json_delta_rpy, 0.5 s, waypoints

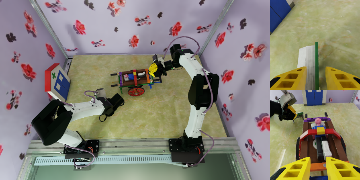R 405 -109 201, -2 90 -43, 100 3 0, 22. L 265 225 76, 62 52 -59, 47 -85 -25, 26. Camera -106 -5 847, 50 -1 -86, -1 -100 0

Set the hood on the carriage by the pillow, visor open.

{"right": {"position": {"x": -0.2, "y": 0.1, "z": 0.2}, "grip": 0.23}, "left": {"position": {"x": 7.8, "y": 3.6, "z": -5.5}, "rotation": {"roll": -2.1, "pitch": -1.2, "yaw": 0.1}}}
